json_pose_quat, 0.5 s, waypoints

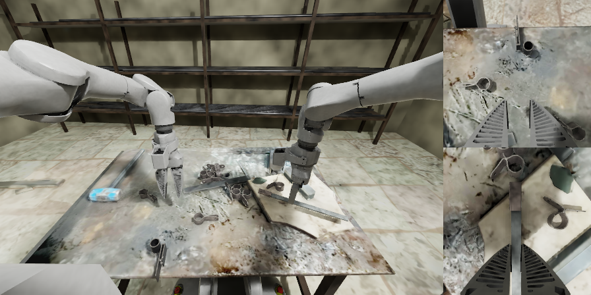R 258 -241 63, 0 0 -100, 90 -43 0, 19. L 252 215 101, -19 0 -98, -3 100 0, 44. Base. Camera -238 26 589, 86 0 -51, 0 -100 -1
{"right": {"position": [0.258, -0.241, 0.063], "rotation": [0.001, -0.845, -0.534, -0.002], "gripper": 0.019}, "left": {"position": [0.252, 0.215, 0.101], "rotation": [0.095, 0.014, -0.995, 0.001], "gripper": 0.044}, "base": [0.000, 0.000, 0.000]}

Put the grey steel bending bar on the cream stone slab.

{"right": {"position": [0.269, -0.250, 0.035], "rotation": [0.004, -0.846, -0.533, -0.001], "gripper": 0.000}, "left": {"position": [0.267, 0.235, 0.087], "rotation": [0.050, -0.192, -0.980, -0.012]}, "base": [0.000, 0.000, -0.001]}
